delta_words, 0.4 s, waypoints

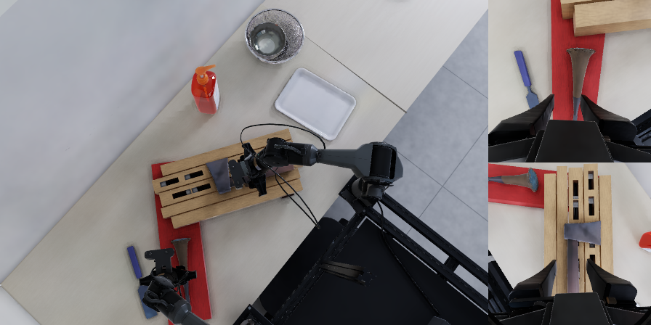R 6 1169 189, -35 93 -13, -29 2 96, 56. L -222 1214 -107, -3 99 15, 99 1 14, 47. Camera 1340, 0 98 19, 100 0 0

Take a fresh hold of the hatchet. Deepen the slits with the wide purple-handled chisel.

R right 5 up 4 away 7 tipaway 1 cw 2 tipleft 3 open 1 L left 126 down 12 near 3 tipnear 5 ccw 11 tipleft 2 open 1
